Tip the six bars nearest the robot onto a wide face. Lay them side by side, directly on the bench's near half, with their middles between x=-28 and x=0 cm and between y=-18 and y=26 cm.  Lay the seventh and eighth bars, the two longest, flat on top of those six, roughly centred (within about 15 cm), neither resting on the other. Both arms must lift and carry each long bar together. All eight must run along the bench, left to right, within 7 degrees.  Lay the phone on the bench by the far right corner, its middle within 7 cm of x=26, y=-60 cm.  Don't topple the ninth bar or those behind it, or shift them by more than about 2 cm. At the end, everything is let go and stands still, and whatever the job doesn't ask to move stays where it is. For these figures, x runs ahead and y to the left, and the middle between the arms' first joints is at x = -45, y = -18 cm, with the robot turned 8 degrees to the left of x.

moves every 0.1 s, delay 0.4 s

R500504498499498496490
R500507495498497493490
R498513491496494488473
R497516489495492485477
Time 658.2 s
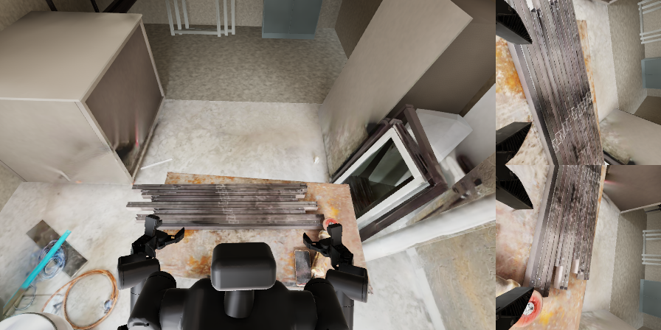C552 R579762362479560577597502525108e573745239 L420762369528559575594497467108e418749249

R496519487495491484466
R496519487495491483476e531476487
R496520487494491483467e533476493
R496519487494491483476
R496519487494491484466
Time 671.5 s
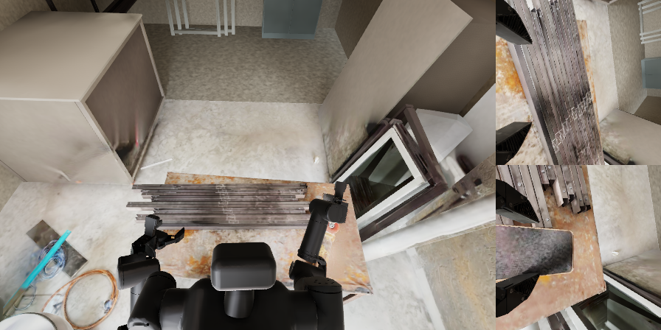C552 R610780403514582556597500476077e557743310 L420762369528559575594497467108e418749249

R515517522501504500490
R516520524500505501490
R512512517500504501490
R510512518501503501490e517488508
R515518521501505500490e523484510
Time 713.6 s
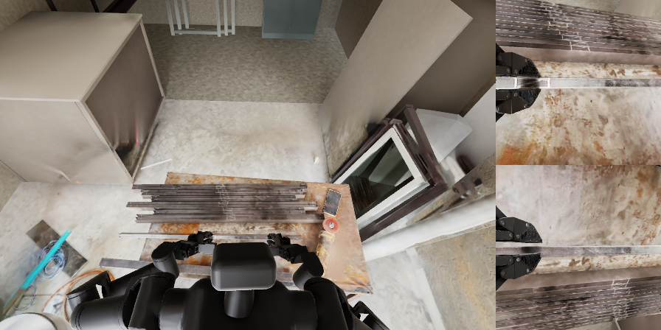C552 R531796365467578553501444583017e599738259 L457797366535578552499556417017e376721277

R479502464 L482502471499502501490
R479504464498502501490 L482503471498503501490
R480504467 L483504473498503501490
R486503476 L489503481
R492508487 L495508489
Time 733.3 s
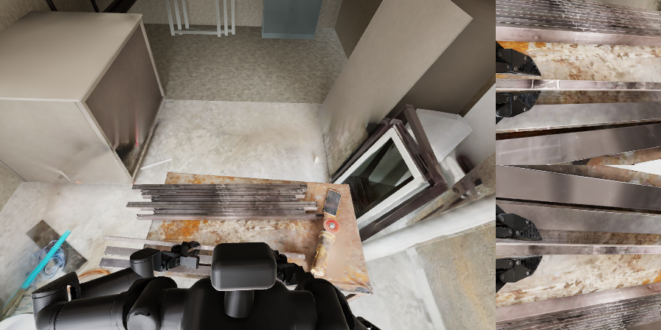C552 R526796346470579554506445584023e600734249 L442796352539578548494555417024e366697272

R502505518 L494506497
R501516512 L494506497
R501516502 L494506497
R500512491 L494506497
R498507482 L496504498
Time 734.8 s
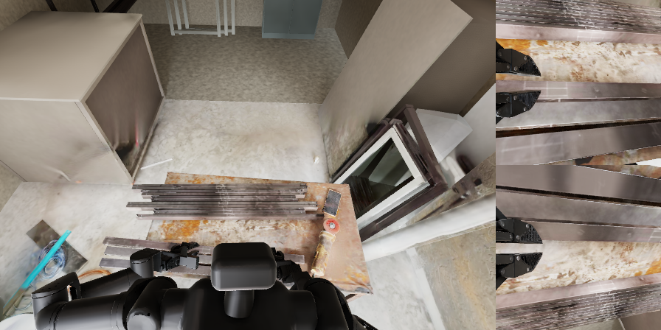C552 R522793349469577556506443582015e598736250 L441797352538579548493554416024e366698272

R520496522500499500507 L516494518
R522495523501499499505 L518490521
R523496524501499498509 L518491524503499499500
R524497525500499499508 L520493525
R529496530501499499506 L523492527501498499500
R520497520 L515493520
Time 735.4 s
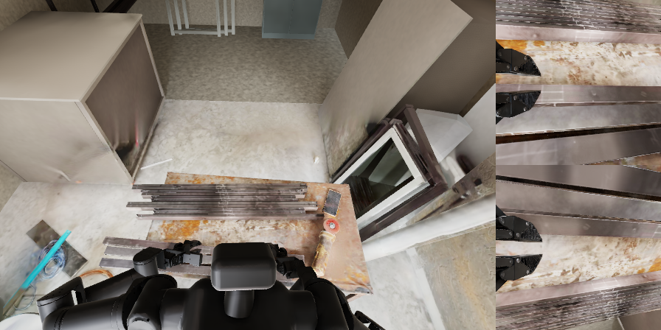C552 R525792352468577555506444582020e600735251 L444797354537580547493553415024e368704270

R520498521501499499506 L516495520
R521499523500498500506 L517499523501499500500
R530498531 L522497528502498499500
R520498521 L515497519
R519498520500500499506 L516497519
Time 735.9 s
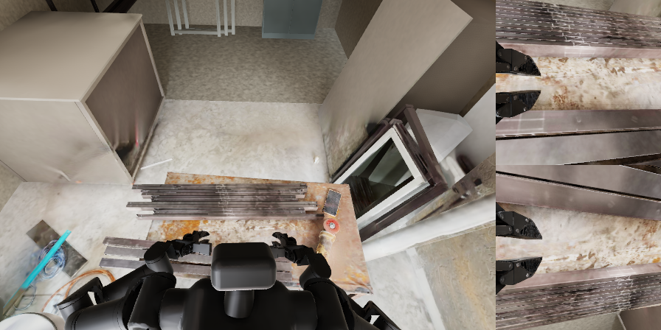C552 R536791364467577555503443582029e605731257 L453794365537579549495554416024e376720272

R521499522500498500506 L518499523501499501500
R529498530 L523497527
R520499520 L515497518
R517498518500500499500 L515497520501499499500
R516499517 L517499522501498500500
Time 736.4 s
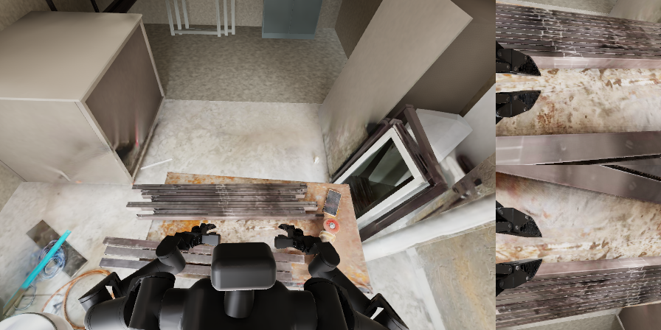C552 R545790373466577554502444583035e608729262 L460793374536579550497555416024e383730278

R519499520501499499500 L519498522
R515499515 L515498517
R509499508 L511498515
R503499503 L509498513501499500500
L508499511
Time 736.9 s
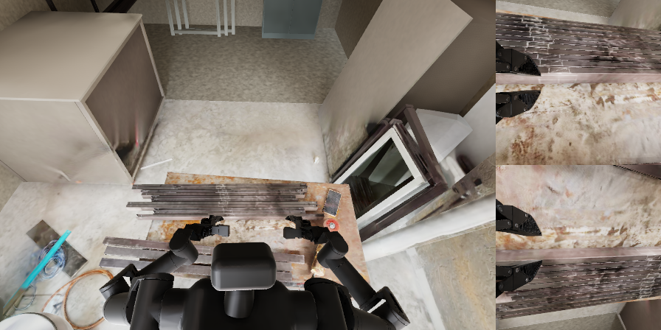C552 R555790384466577553500443582039e610728269 L470793385535578552499556417024e393738288

L507499508
L505499507
L504499507
L504499506
L504499506
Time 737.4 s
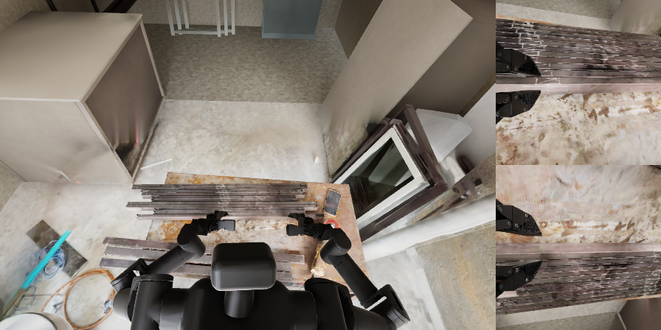C552 R558789387466577554499442582039e610727271 L475793391534578553500557418024e399741294

L504499506
L503499504
L502499502
hold
hold
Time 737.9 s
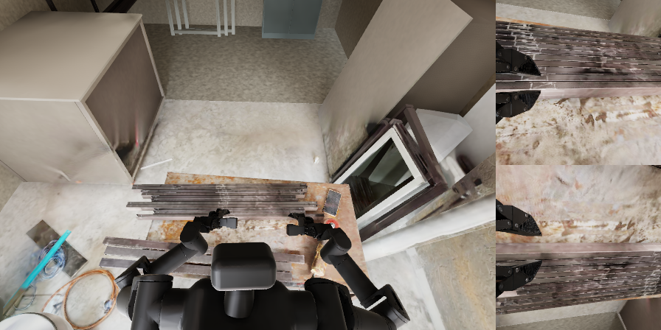C552 R558789387466577554499442582039e610727271 L477792394534578553500557418024e401741296

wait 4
R500507504 L500508500
R500513507 L500516499
R501515508 L500519497
R500514508 L500518496
R500509505 L501513495
R500503502 L501511493
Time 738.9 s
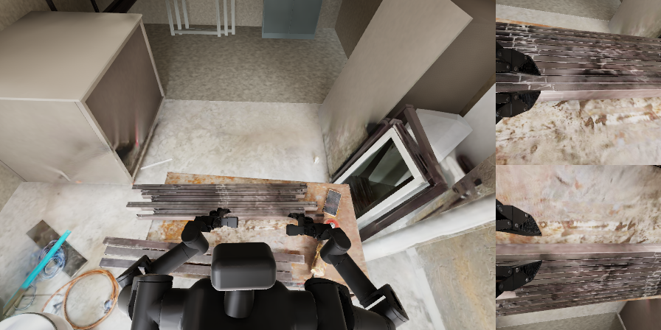C552 R558791388466577554499443582039e610728272 L478794395534577554500557418024e402742296

L501509494
L501510492
L500509488
L499509485
L499509484
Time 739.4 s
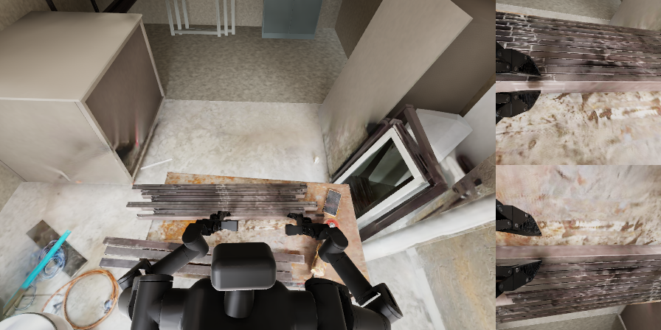C552 R558796390466577553499443582039e608730274 L478799394534577554500558418024e403743295

L499509485
L499509485
L499509487
L499509488
L499508487
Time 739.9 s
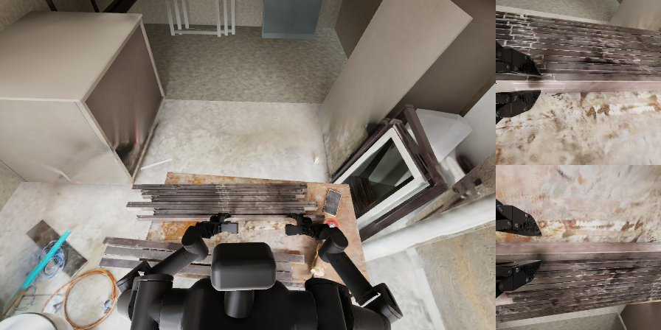C552 R558796390466577554499443582039e608730274 L478799392534576555500559419024e402743293

L499508486
L500508488
L500508491
L500508492
L500508492
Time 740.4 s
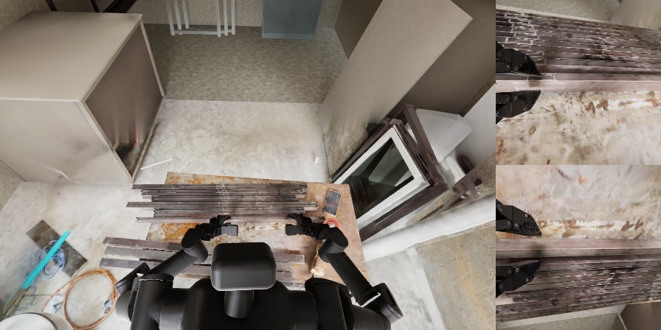C552 R558796390466577554499443582039e608730274 L478799390534576555500559419024e402743291

L500508492
L500508493
L499508493
L499508493
L500508493
L500508493
L499508493
L499508493
L500508493
R500508502498500500506 L500508492
R500516504496500500506 L499508490
R499514501492500501500 L499508489
R499508498489500501500 L499508489
R500503499487500500489 L499508491
R500501499485500500489 L499508492
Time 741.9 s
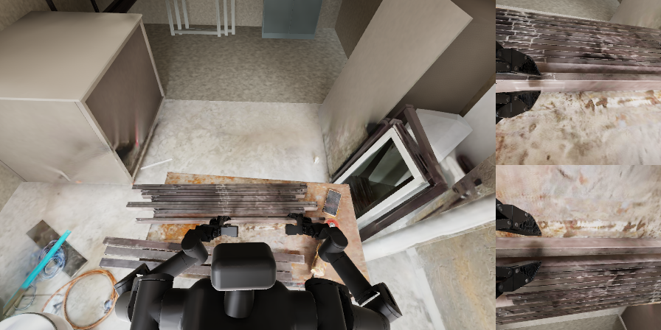C552 R559798391466578552499444583042e607731275 L478799388534576555500559419024e401743290

R499499502487500500483 L500500495498499500515
R499501504489500500488 L500493498498499500515
R498501504495500501474 L501497510497500500517
R499499503499501501479 L501500521498500500510
R499500499500500500485 L499500519499500500506
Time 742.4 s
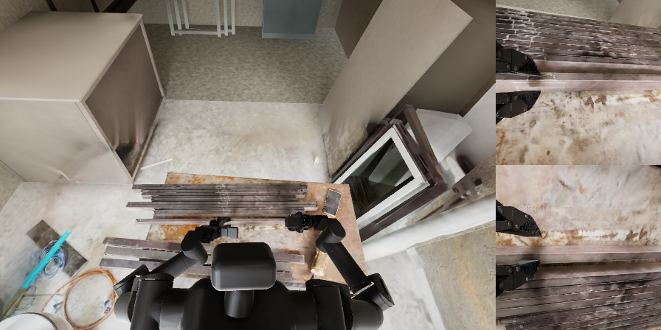C552 R559802389466587535499462593037e605732283 L478799387534576555500559419024e401743289

R500501498499500500486 L499500509496500500500
R500502498499500500487 L500501502491500500500
R500502499499500500488 L500499502488499499489
R500502499499500500491 L499497503487499499489
R500502498500500500491 L498496507489499500483
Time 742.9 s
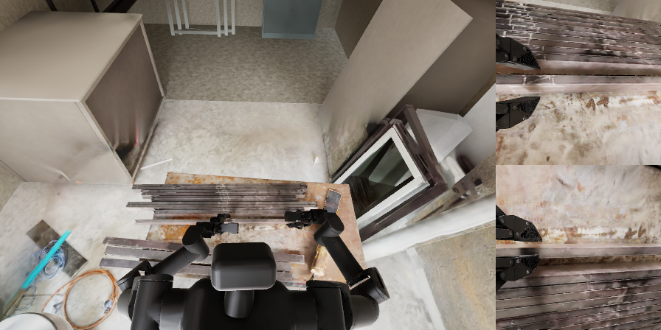C552 R559802390466590528499470595021e603732288 L478801389534580550500553415044e403743293

R500502498500501500491 L498498508490500500488
R500502498 L500498507495500500474
R500502498 L500498505500500500478
R500502499 L501499501501500500485
R500502499 L501499500500500500490
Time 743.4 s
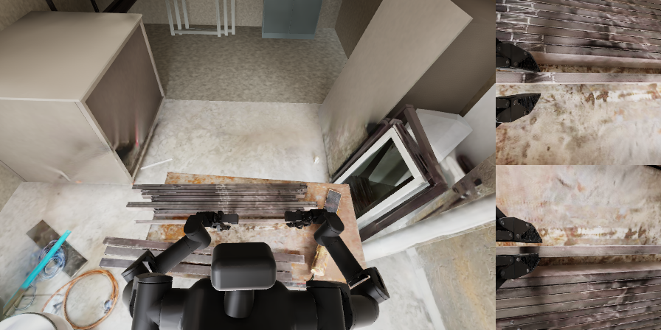C552 R559802390466590527499470595017e603732288 L478803388534589529500531405031e406742302

R500502499 L501499499500500500491
R500502499 L501499499500500500491
R500501499
R500501498 L501498499
R500497498 L501495499
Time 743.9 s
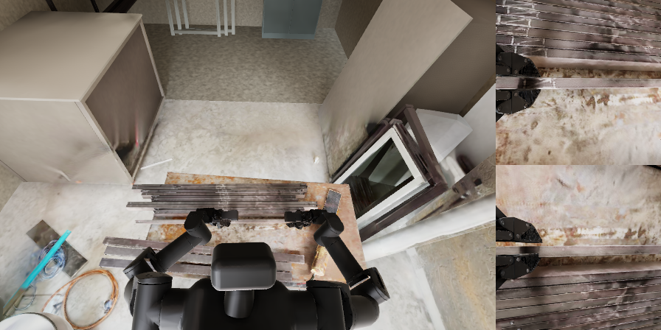C552 R558802390466590528499470595017e603732288 L478803389534590527501529404017e407741304

R501494498 L502492498
R501491498 L502488498
R501489497 L502486497
R501492498 L502490499
R501496500 L502494501
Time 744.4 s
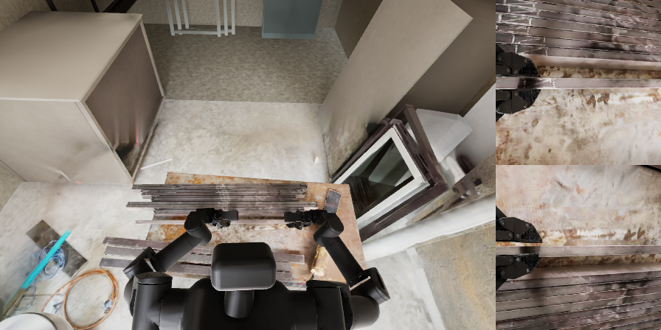C552 R558802389466590527499471596017e603732288 L477803389533590527501528404017e407741304

L502496501
L502496502
L502497502
L501497502
L501497502
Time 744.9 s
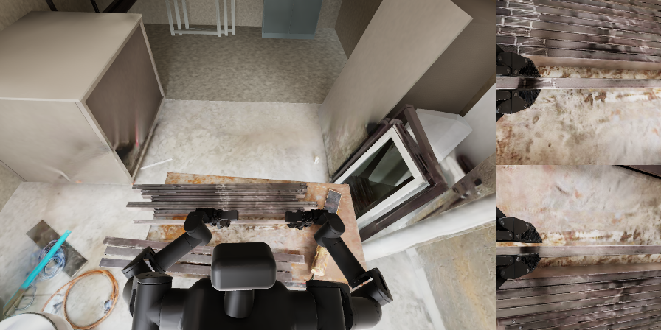C552 R558799388466590527499471596017e604731286 L478799387533590527501528404017e405740304

L502497502
L502497502
L501497502
L501497501
L501497501
L501497501
R491499499501500500490 L492496499502501499490
R481499497502500500490 L482496497503501499490
R471500493503499500490 L472497493503500500490
R466500490504499500490 L467498491504500500490
R470500491503500500490 L471498492503500500490
R472501484504500500490 L473499487504501500490
R472500480506501500490 L473499484506502500490
R471503475505501500490 L472501480505502500490
R477504473505501500490 L478501479505502500490
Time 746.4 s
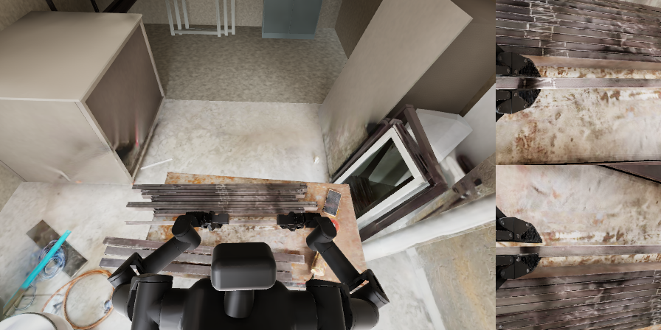C552 R547797386466588531499466594017e602734284 L466798385534589532501534406017e396737296

R481503471505502500490 L483501479505502500490
R483504469505502499490 L485502477505503500490
R483504470506502499490 L484502478506503500490
R482506467506502500490 L484503476506503500490
R482507465506502500490 L484504475506503500490
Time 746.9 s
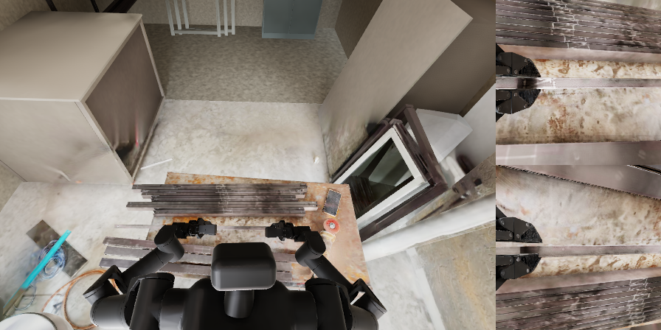C552 R536797378466585541501457590017e600738276 L455797379535585539499543410017e385731284

R485507470504502500490 L487504479504503500490
R491511482 L493509487
R496514492 L497513495
R498512497 L499511498
R498508498 L500507499
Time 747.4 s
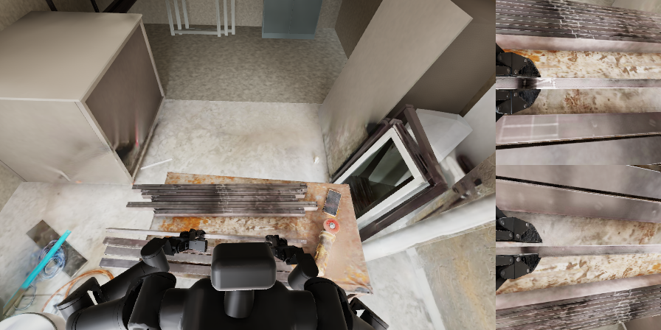C552 R527798362469579553506446584017e598739261 L447798367537579548495554416017e375719272

R499502499500499500514 L500501500501500500514
R499501498500499500507 L500500499500500500507
R499500496 L499499497500500500505
R498500493 L498498497
R501492483 L493489489
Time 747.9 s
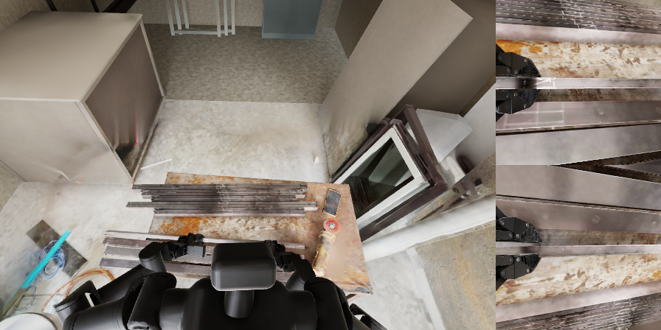C552 R526802359470579554506446584018e597739257 L445802365538579548494554416018e374718270

R504483474 L489480481
R501489480 L492486487e490477495
R498499489 L498495496e498495495
R498503494
R498503495 L500497503
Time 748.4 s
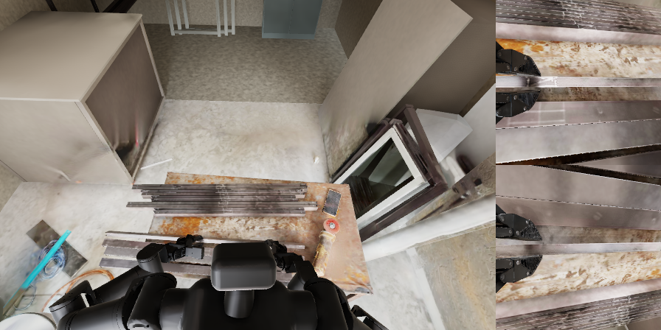C552 R528798357470578554507445583024e599737256 L444799361538579548494554416023e372714269

R498503496 L500498503
R498503496 L500498502
R497503496 L500498502
R497503495 L500498502
R497503495 L500497503
R497503495 L500497503
R497503495 L501498502
R497503495 L501499502
R498503496 L501499502
R498502498 L500499502
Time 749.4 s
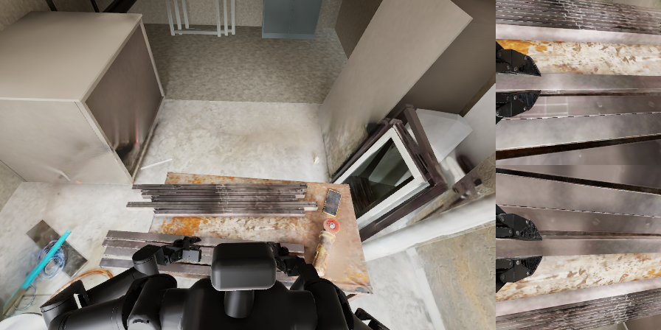C552 R528796354470578554506445583024e601735253 L442797359537579548494554416023e370709268

hold
hold
L500499501
L500499501
hold
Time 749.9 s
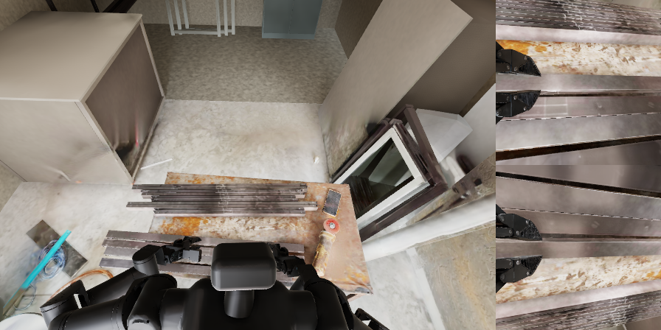C552 R528797353469579553506445584024e601735254 L443797359538579548494554416023e370710268

L500498502
R508494509 L510495512
R516487519 L520491522
R518485522502499499500 L521490524502499499500
R517488523502499499504 L521492525502498499500
R520491525501499500500 L523495526
R524490529 L527493529501498499500
R519493521 L518494522
R518496521501499499507 L519496520
R520498524501498500507 L521498525501499500500
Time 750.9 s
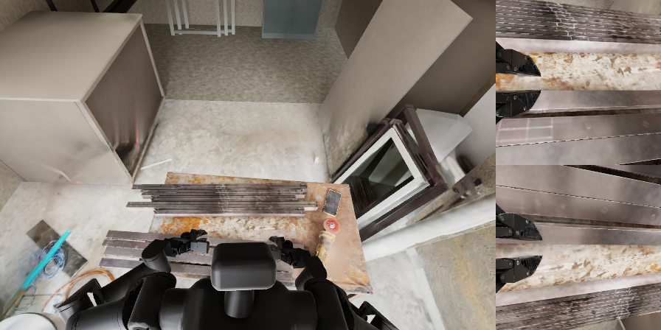C552 R534793361468579553504446584026e604733258 L451795368537579549495554416023e376721272

R526497530502499499505 L527497529502498500500
R519497521 L519498520
R518497521501500499506 L519498519
R519498523500499500506 L520499524501499500500
R522497526501499500505 L523497525
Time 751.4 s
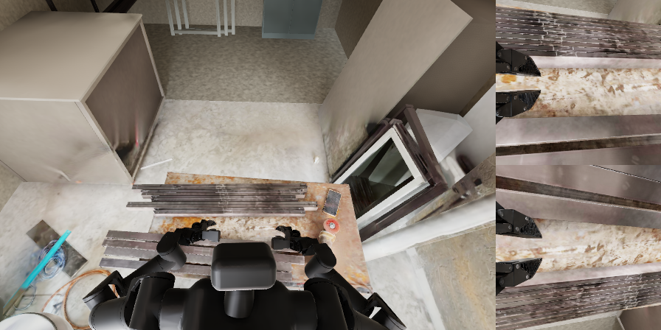C552 R543791372466578553502445583033e607730263 L461793380536578551497555417023e386733281

R518497522 L519498520501499500500
R515498517501500499505 L514498517
R512498514 L512499513
R509498511 L510499512500499500500
R507499509 L509499509
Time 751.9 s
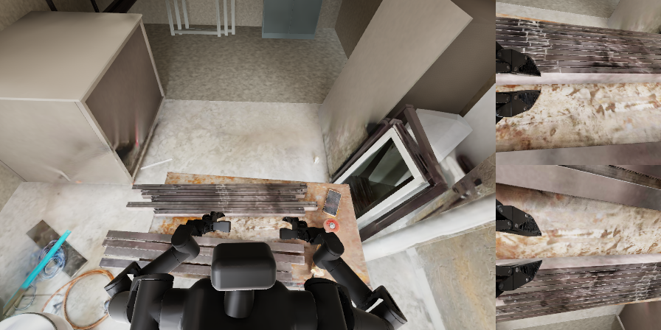C552 R550790382466578553500444583039e609729269 L470793389535578552498556417023e396740290

R505499507 L507499507
R505500505 L505499506
R503500505500499501500 L504499506
R504500505 L505499505
R505499505 L505499505
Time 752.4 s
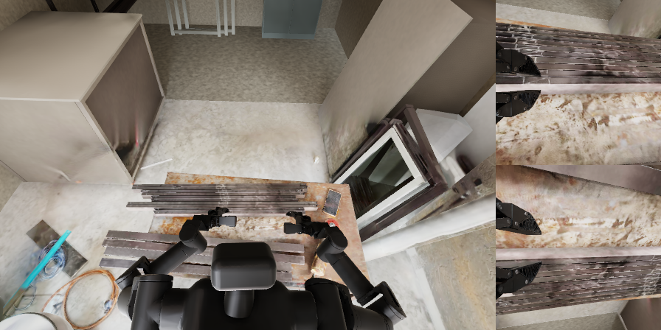C552 R556790389466578553500443582043e609729273 L476793396534577553500557418023e402742296

R504499504 L505499505501499500500
R503499503 L503499504
L502500501
hold
hold
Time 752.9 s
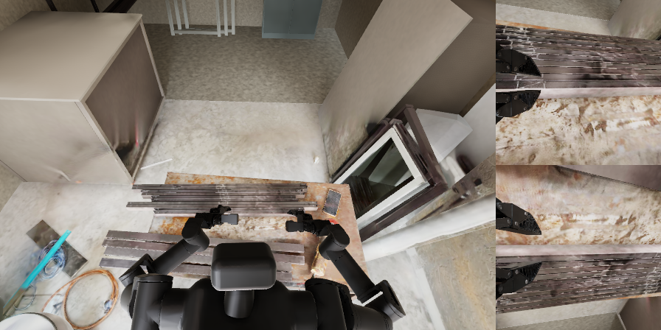C552 R558790391465577553499443582043e609728275 L478792399534577553500557418023e405742298

hold
R500506504 L500507501
R500512507 L500515500
R499515508 L501519497
R499515508 L501518496
R499509505 L501514495
R500503502 L501511494
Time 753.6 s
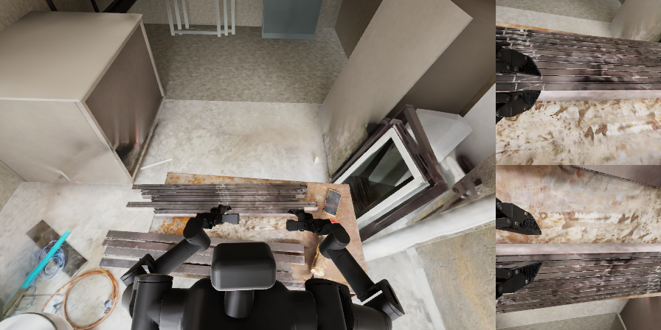C552 R559790392465577553499443582043e609729276 L479793400534577555501558418023e406743298

L502509493
L502510492
L501510488
L501509484497501500500
L500509483497501500500
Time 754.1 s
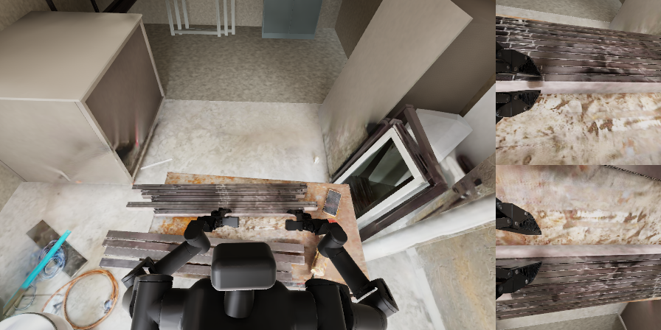C552 R558796395465577553500444583043e606731278 L479799399534576555501559419023e406744297

L500509484497500500500
L499509485497500501500
L499509488497500501500
L499509488497500500500
L500508487497500500500
